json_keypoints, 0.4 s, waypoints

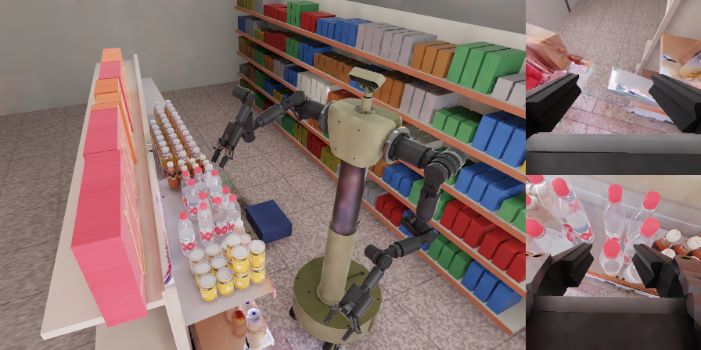R 605 -380 259, 62 2 -79, 5 -100 1, 50. L 591 398 -146, 74 -2 -68, 1 -100 4, 78. Base. Camera 1262 794 1096, -51 -65 -56, -78 62 0
{"right": {"points": [530.8, -382.4, 352.9, 603.3, -344.6, 258.3, 606.6, -414.4, 258.7]}, "left": {"points": [502.7, 399.5, -64.6, 591.5, 348.8, -144.2, 590.5, 446.4, -147.7]}, "base": [0.0, 0.0, 0.000]}

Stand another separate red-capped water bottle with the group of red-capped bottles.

{"right": {"points": [544.9, -379.2, 327.9, 617.4, -340.5, 233.4, 620.7, -412.2, 233.7]}, "left": {"points": [502.7, 399.5, -64.7, 591.6, 348.7, -144.0, 590.5, 446.2, -147.7]}}
